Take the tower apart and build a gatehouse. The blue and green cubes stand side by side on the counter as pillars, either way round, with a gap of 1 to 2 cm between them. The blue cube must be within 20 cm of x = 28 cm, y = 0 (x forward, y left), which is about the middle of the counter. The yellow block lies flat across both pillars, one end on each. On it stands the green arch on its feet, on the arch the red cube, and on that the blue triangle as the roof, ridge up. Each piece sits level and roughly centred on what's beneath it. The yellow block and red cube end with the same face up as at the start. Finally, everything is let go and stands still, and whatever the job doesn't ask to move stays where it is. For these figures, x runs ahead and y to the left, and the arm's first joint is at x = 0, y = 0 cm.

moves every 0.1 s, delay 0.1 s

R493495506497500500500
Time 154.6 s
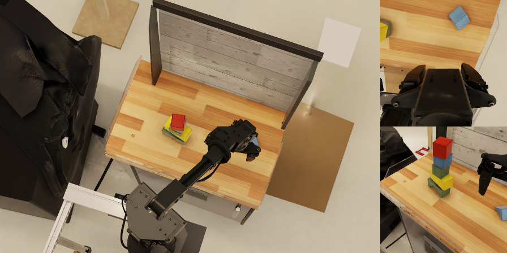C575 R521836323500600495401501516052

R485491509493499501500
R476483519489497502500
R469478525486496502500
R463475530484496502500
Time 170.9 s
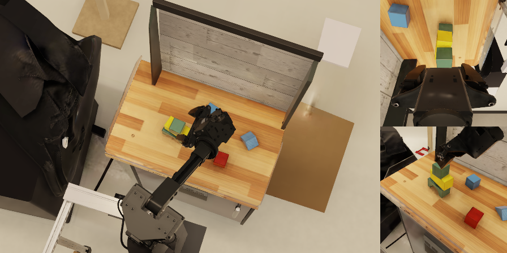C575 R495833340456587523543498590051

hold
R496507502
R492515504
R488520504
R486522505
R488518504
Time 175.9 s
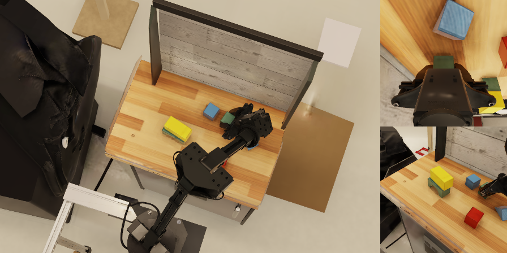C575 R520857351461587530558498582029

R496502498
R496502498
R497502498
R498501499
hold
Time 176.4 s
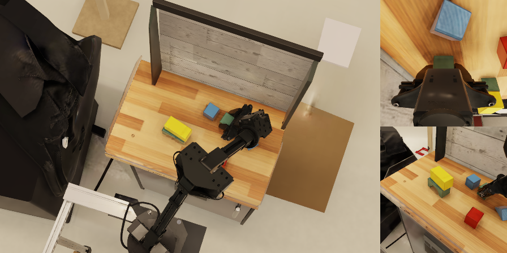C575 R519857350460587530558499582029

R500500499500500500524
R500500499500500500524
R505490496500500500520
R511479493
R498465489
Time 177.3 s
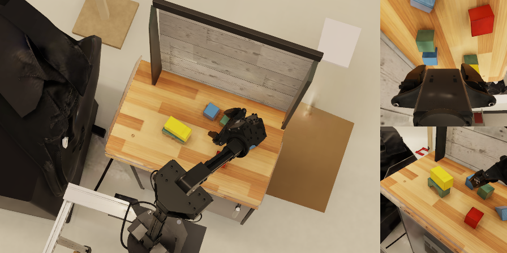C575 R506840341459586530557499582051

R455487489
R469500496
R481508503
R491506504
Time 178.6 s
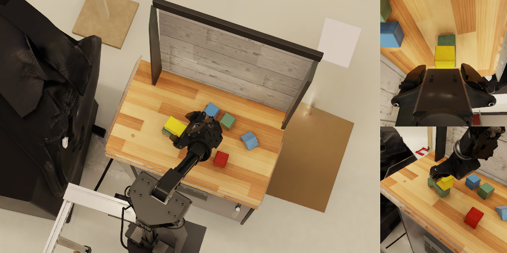C575 R491848343460587530558498582051

R495506502
R498502500
R499501500
hold
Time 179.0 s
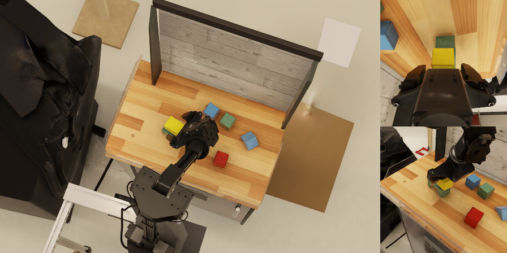C575 R490850344460587530557498582051

R499500500500499500460
R499500500500499500460
R499500500500499500462
R500500500500500500472
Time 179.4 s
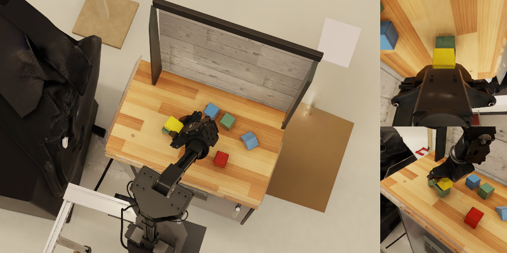C575 R490850344460587530557498582028

R500500500500500500472
R500500500500500500472
R500489500
R500478501
R519477508
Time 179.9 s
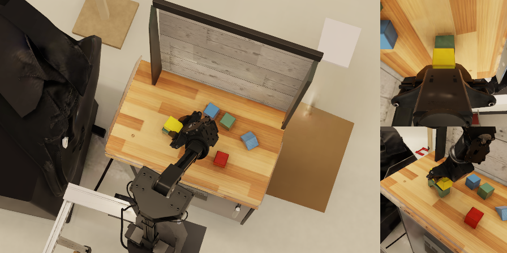C575 R489848343458586528557501582028

R538480516501499499490
R553487522
R558496520500501499490
R551503517
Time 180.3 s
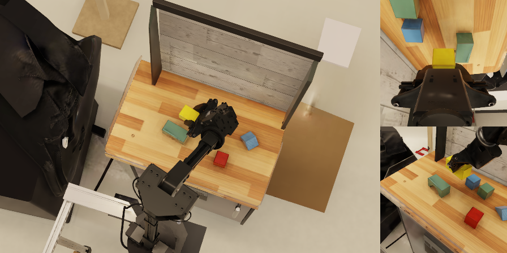C575 R504842350458586528554499584028

R543507514
R525513506
R512516501
R505509499
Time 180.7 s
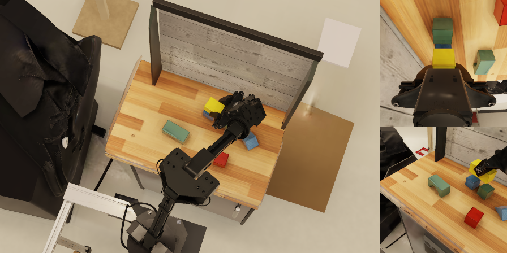C575 R513846354458586528555500584028

R505503499
R505499500
R504499500
R504499499
R505498500
R504499500
R502500499
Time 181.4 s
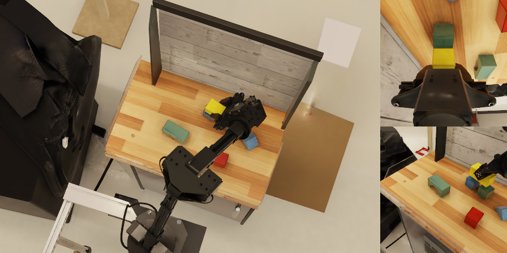C575 R514847354458586528555500584028

R502499500
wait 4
R499504500
R498509499
R498510498499501500490
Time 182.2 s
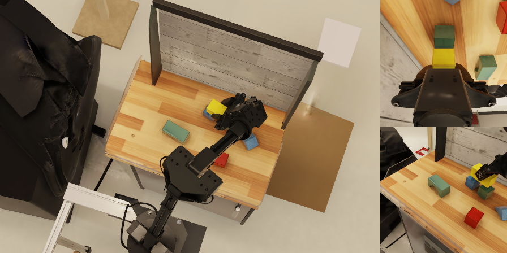C575 R515848354460587528555498584028

R497509498
R496507498
R496504498
R497502499
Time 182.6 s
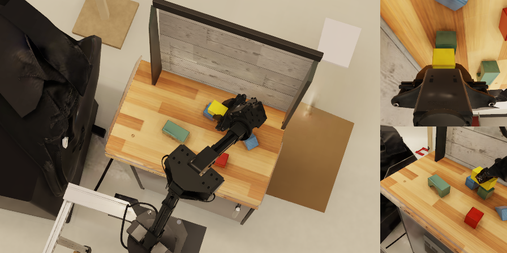C575 R515850354461587528556498583028

R497502499
R497502498
R497502498
R497502499
R498501500
hold
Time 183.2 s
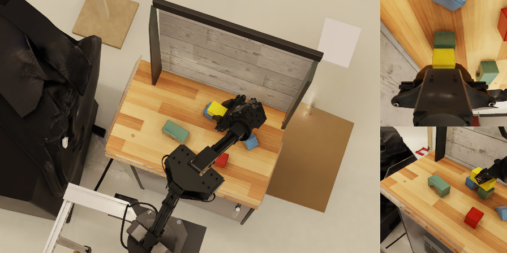C575 R515850353460587528556499583029

hold
R500500500500500500524
R500500499500500501524
R505490496500500500521
R511479493
R499467487
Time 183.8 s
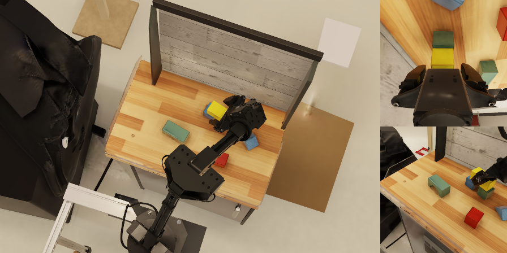C575 R515849352458586527555501583051

R488457482501499499500
R467474477501497499500
R453496473500497499500
R454512478
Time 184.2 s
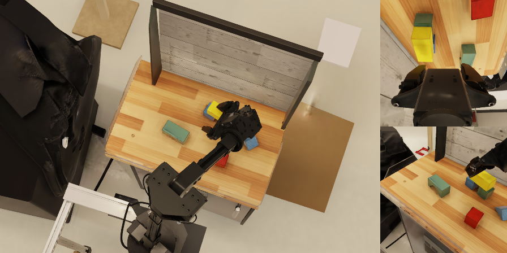C575 R505840342458587526554501584051

R461517487501497499500
R475518496
R484517502
R493509504
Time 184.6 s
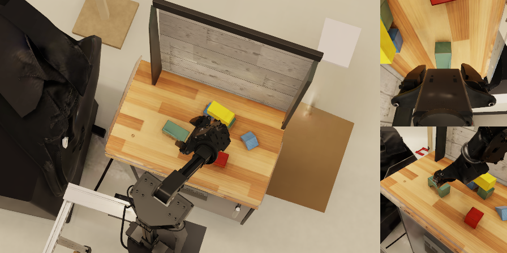C575 R494847340459587527553499585051

R496504500
hold
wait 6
R496506503
R492513505
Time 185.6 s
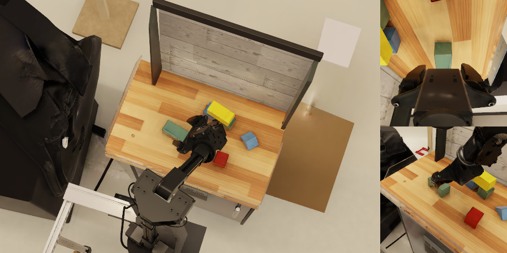C575 R493848341459587528553498585051

R489519505
R488521504
R490517503
R492513502
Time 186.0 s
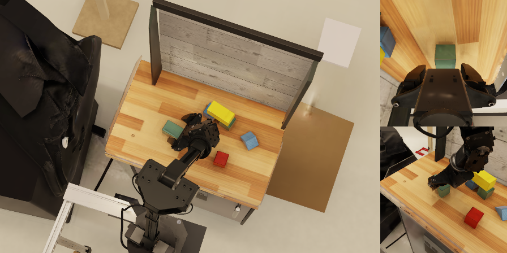C575 R489855344458587528553498585051

R496507501
R498504499
hold
hold
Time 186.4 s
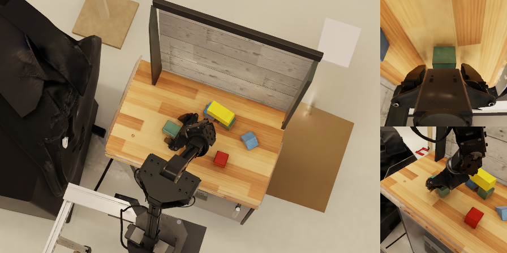C575 R488857344458587527552499585051

hold
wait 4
R500500500500500500460
R500500500500500500460
R500500500500500500462
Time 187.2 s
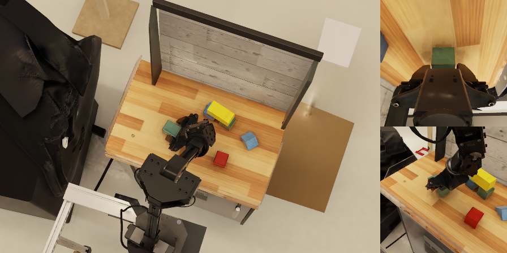C575 R488857344458587527552499585031

R500500500500500500470
R500500500500500500470
R500500500500500500470
R500487500
R501475501
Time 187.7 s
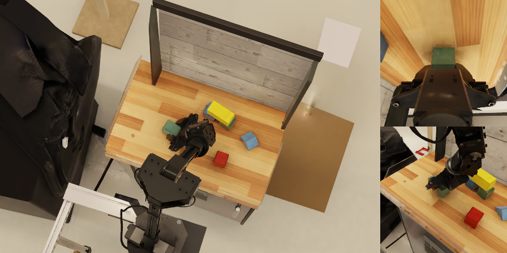C575 R488857344458587527553499585031

R518463508501501500490
R536458515
R552460521502503498490
R560465522502505498490
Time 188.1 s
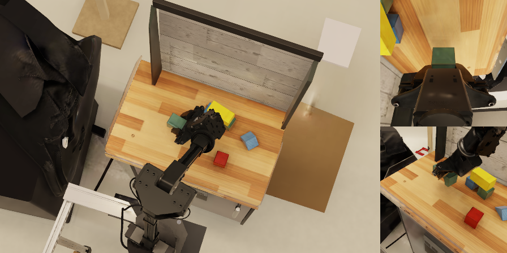C575 R496843347456586526551500586031

R556475520501505498490
R550485516500504499490
R531501508
R516514502
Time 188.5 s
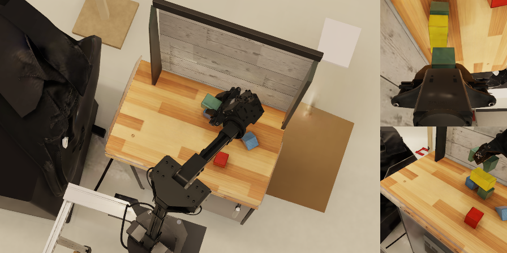C575 R513836354458586529555499584031

R506511499
R504503499
R504499500
R504498500
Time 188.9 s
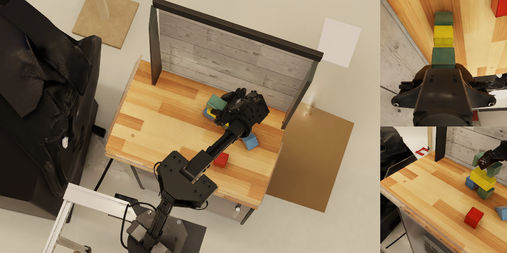C575 R514839354458586528556500583031

R504498500
R504498500
R503499499
R502499499
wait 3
R500504499
R499509498
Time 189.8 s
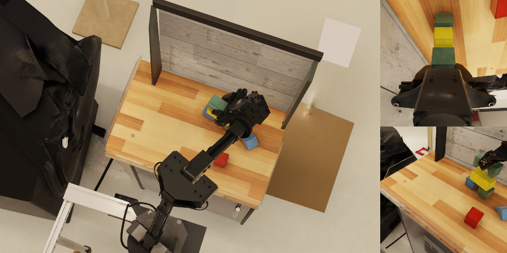C575 R515839354458586529556500583031

R498509498
R497510498499499501490
R497507498
R497504498
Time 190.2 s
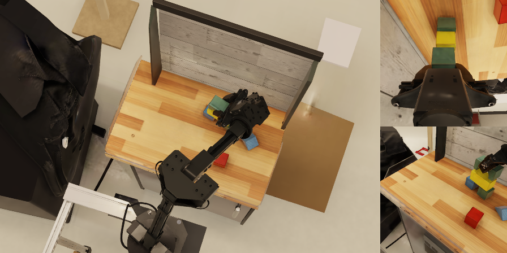C575 R515842354459587529556499583031

R497502498
R498502499
R498501499
R498502499
hold
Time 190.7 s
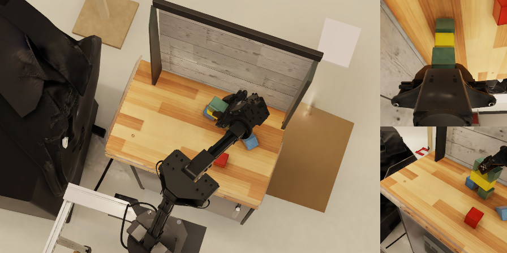C575 R515842353459587528555499583031

hold
hold
R500500500500500500521
R500500500500500500521
R505490497500500500518
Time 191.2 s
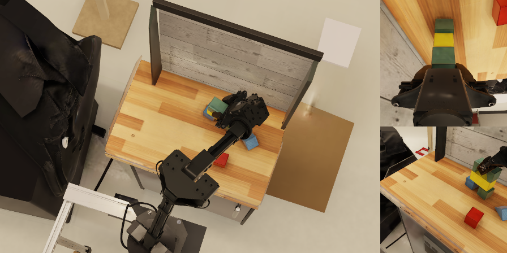C575 R515842353459587528555499583048

R511480493
R511463489500497500500
R512448488501495498500
R513466473502493497500
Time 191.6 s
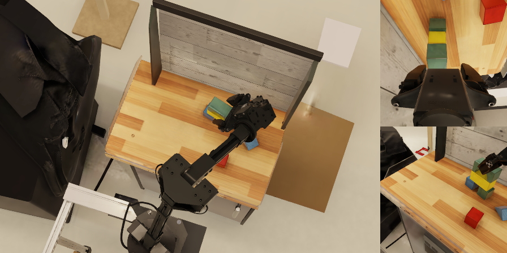C575 R517832349455586524550502586051

R514491455502492497500
R512519449500493499500
R508535453499494501500
R504537465499495501500
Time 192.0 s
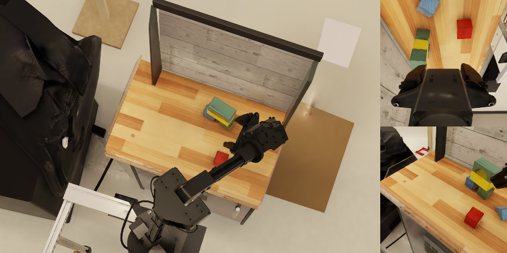C575 R521835332455587522540498592051

R502535473499496501500
R497528486499497500500
R492521495
R494510500
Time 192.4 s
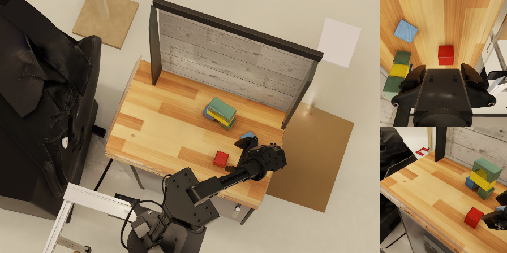C575 R521847325455587519537498593051

R497503501
R499501501
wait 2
R494507503
R490514504
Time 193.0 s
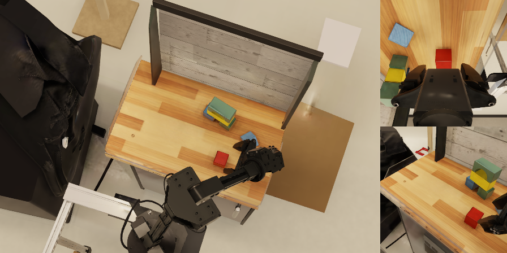C575 R521849325456588519537498593051

R485518505
R484519507500499501500
R486516505
R489511504
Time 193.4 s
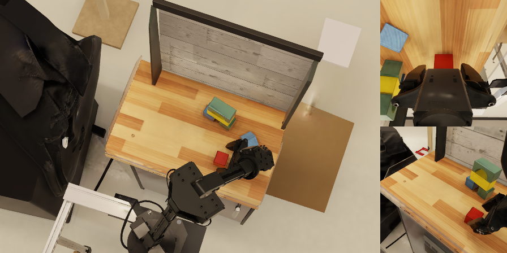C575 R516856326455588518536499593051

R494505503
R496502501
R498500501
hold
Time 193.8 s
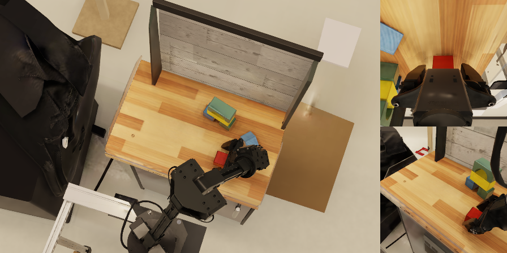C575 R515858327455588518536499593051

R499500502
hold
R499500501500499501460
R500500501500499500460
R500500501500500500462
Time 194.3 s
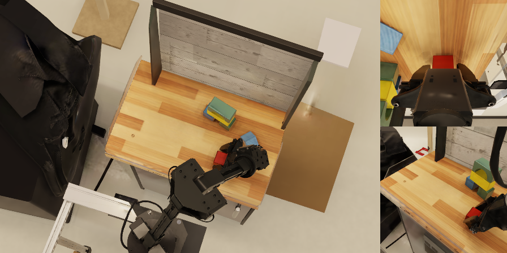C575 R514858327455587518535500593029

R500500501500500500472
R500500500500500500472
R500500500500500500472
R500489500
R500478500
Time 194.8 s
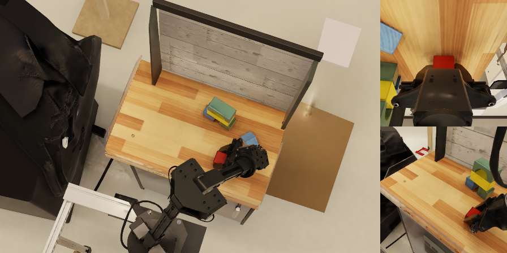C575 R514856327453587518535500594029

R500463504500503500490
R502452509501507499490
R504449523501507497490
R504450535501508497490
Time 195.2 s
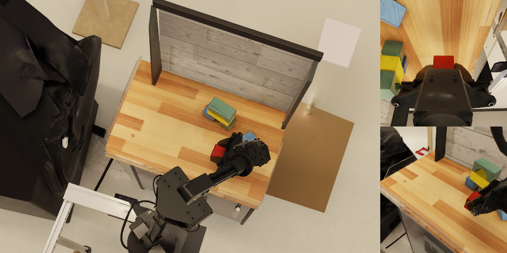C575 R514839333454586522545501589029

R502461544501507497490
R501470547501507498490
R500484543501506499490
R499495538501505500490
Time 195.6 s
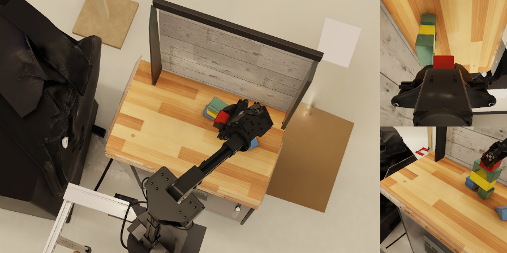C575 R514829348459587527552499585029

R500508522
R501515509
R502510501
R501503500
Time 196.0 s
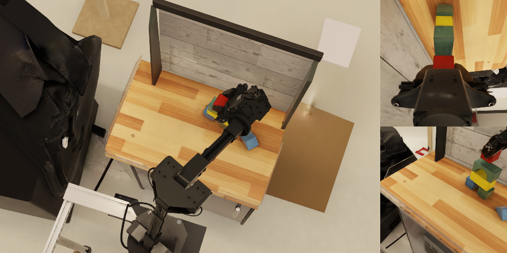C575 R515832354459587528555499584029

hold
hold
R501504499
R501508498500502499490
R501509497
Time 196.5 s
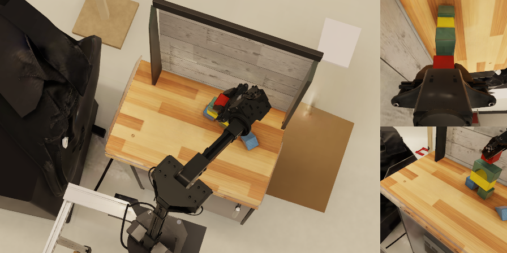C575 R515833354460587529556498583029

R501508497
R500505498
R500503498
hold
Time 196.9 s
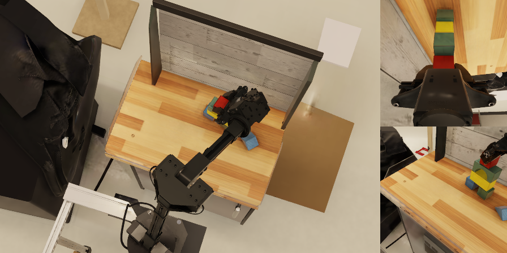C575 R515835354460587529556498583029

hold
R501500499500501501523
R500500499500501501523
R506490495500500500520
R511480492
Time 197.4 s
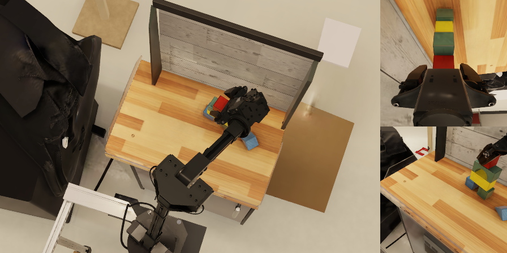C575 R514835353459587528556499583051

R526489479499509499500
R540498468500519497500
R546513460500525498500
R543526457499526499500
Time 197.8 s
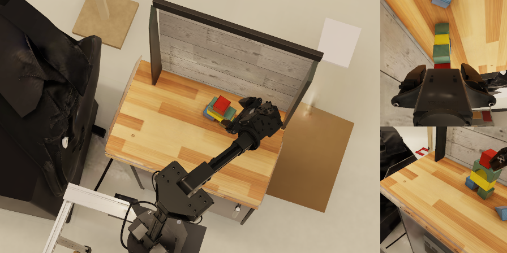C575 R526835343466587536571499570051

R531532468500522500500
R521534478501519502500
R507530492500511502500
R500523501499505501500
